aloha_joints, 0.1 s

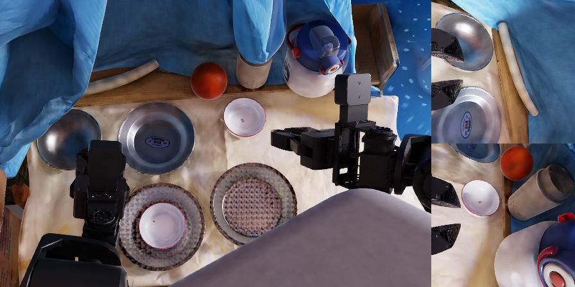R joints 1 -49 26 -117 -86 28 -36, 419 -176 62, 59 27 -76, 0 -94 -33, 24. L joints 9 11 -18 -123 -3 58 9, 465 162 74, 79 -1 -61, -22 -94 -27, 27. Camera 139 28 887, 33 -9 -94, -26 -97 0
[0.164, 0.194, -0.311, -2.154, -0.055, 1.006, 0.165, 0.29, 0.021, -0.860, 0.454, -2.048, -1.505, 0.486, -0.636, 0.26]

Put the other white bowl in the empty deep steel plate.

[0.164, 0.194, -0.311, -2.154, -0.055, 1.006, 0.165, 0.30, -0.060, -0.824, 0.484, -2.018, -1.498, 0.538, -0.687, 0.27]
